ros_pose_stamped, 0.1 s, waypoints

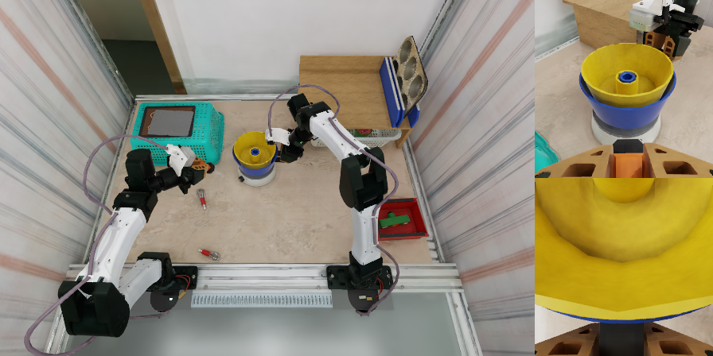R 389 -73 112, 1 43 -90, 100 -7 -2, 18. L 283 171 222, 58 -74 -33, -78 -62 1, 14. Camera -168 -28 960, 48 1 -88, 0 -100 -1
right_pose: {position: {x: 0.3891, y: -0.0728, z: 0.1121}, orientation: {x: -0.715, y: -0.665, z: -0.151, w: 0.157}}
right_gripper: {position: 0.0178}
left_pose: {position: {x: 0.2826, y: 0.1714, z: 0.2224}, orientation: {x: 0.735, y: -0.352, z: 0.520, w: 0.257}}
left_gripper: {position: 0.0139}

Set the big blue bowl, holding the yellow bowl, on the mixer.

right_pose: {position: {x: 0.3885, y: -0.0738, z: 0.1044}, orientation: {x: -0.715, y: -0.665, z: -0.150, w: 0.156}}
right_gripper: {position: 0.0001}
left_pose: {position: {x: 0.2826, y: 0.1713, z: 0.2228}, orientation: {x: 0.731, y: -0.357, z: 0.523, w: 0.256}}
left_gripper: {position: 0.0000}
